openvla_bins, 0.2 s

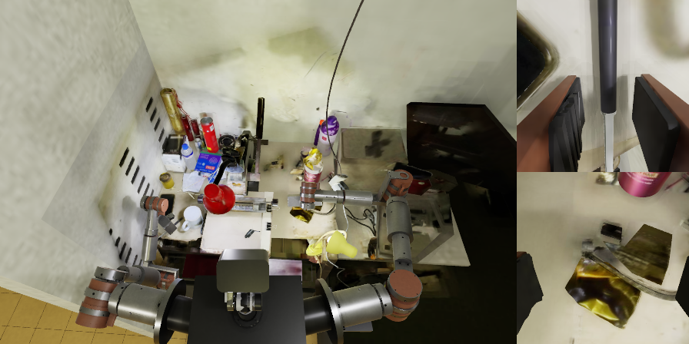R 208 119 1395, 9 -3 100, 99 -5 -9, 72. L -440 271 1465, 8 52 85, 74 54 -40, 26. Camera 1373, -2 -57 -82

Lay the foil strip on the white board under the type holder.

135 129 133 132 138 156 255 128 128 128 128 128 128 90
